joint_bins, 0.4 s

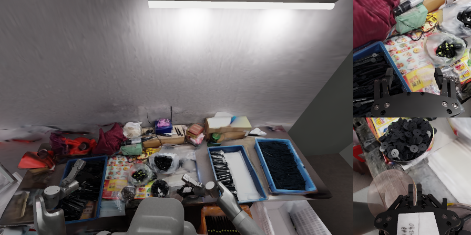R joints 21 51 -46 -102 37 29 39, 365 -65 41, 15 78 -60, 93 -33 -19, 6. L joints 24 43 -56 -119 -17 58 -68, 360 436 258, 78 -30 -56, -35 -93 0, 70. Camera -89 -31 1218, 70 1 -71, 5 -100 4

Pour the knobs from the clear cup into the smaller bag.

128 128 128 128 129 129 129 88 128 128 128 128 128 128 128 255
